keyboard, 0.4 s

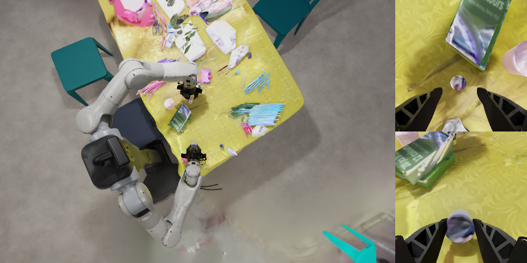R -13 1381 54, 0 74 67, 100 1 -1, 36. L -37 1345 364, -5 97 -25, -98 -1 18, 51. Camera 1429, 1 99 11, 100 -1 0

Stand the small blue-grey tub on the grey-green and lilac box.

R> a7 r12 w11 k4 q15 l1 x10 L> x1
